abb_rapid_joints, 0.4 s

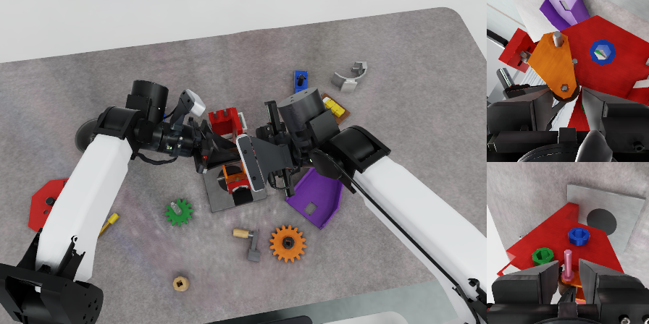R joints 24 104 91 -42 -13 -74, 413 -68 190, 43 44 -79, -85 -9 -51, 23. L joints -21 131 122 -58 61 32, 420 -22 187, -15 -89 -43, 86 9 -50, 33. Camera 162 1 748, 38 -6 -92, -16 -99 0
T_ROB_R: MoveAbsJ [24.4,103.9,91.2,-41.7,-12.8,-73.5], vmax, fine, tool0;
T_ROB_R: g_MoveTo 23.4;
T_ROB_L: MoveAbsJ [-21.1,131.5,122.5,-58.1,61.3,32.4], vmax, fine, tool0;
T_ROB_L: g_MoveTo 32.5;

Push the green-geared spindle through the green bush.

T_ROB_R: MoveAbsJ [23.6,101.2,91.9,-45.5,-13.3,-74.1], vmax, fine, tool0;
T_ROB_R: g_MoveTo 24.2;
T_ROB_L: MoveAbsJ [-19.0,131.9,126.2,-65.5,62.2,36.6], vmax, fine, tool0;
T_ROB_L: g_MoveTo 32.9;
